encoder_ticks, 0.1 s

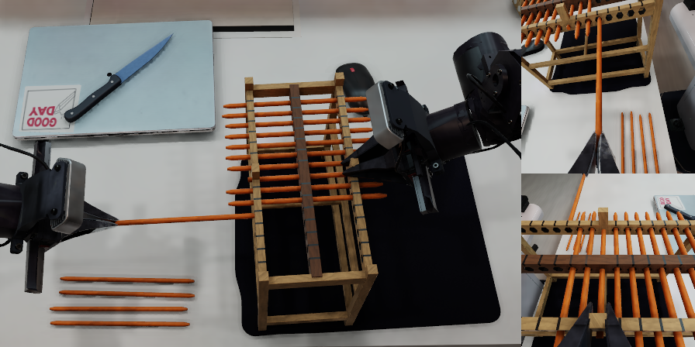R joints 2 108 95 -72 -59 -85, 360 -134 201, -2 86 -51, 100 1 -1, 12. L joints 1 90 71 -61 56 92, 308 164 187, 10 -82 -56, -98 0 -18, 5. Camera 0 2 830, 49 -3 -87, -6 -100 1
2071,3272,3126,1228,1374,1079,12,2061,3066,2853,1356,2689,3094,5

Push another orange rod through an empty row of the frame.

2071,3272,3126,1228,1374,1079,0,2046,3059,2846,1381,2681,3061,0
